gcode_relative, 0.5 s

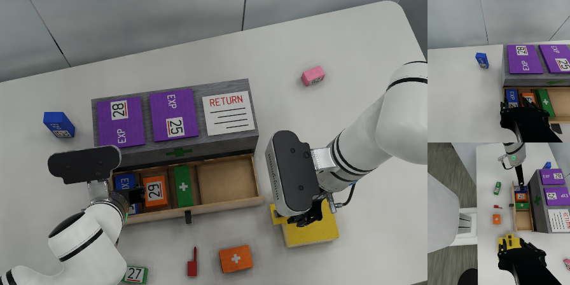R 291 -118 172, -4 23 -97, 100 -3 -5, 44. L 397 156 68, 43 -3 -90, -7 -100 0, 46. Camera 164 37 900, 33 -7 -94, -22 -98 0

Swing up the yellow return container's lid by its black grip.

T1 G91 G1 X2.4 Y-3.6 Z-27.1 A-13.5 B-0.1 C-0.3 S38.8
T2 G91 G1 X0.0 Y0.0 Z0.0 A0.0 B0.0 C0.0 S46.6
